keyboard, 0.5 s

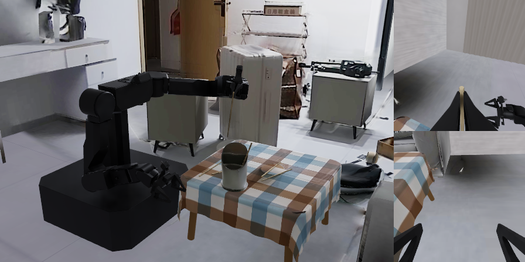R -83 805 1454, 79 36 -51, -55 3 -83, 99. L 153 440 1648, -24 2 -97, -97 -10 23, 4. Base. Camera 845, 0 34 94, 100 0 0

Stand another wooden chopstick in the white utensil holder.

L> d30 f1 s21 k2 q1 j2 x4 B 0 0 -0.1
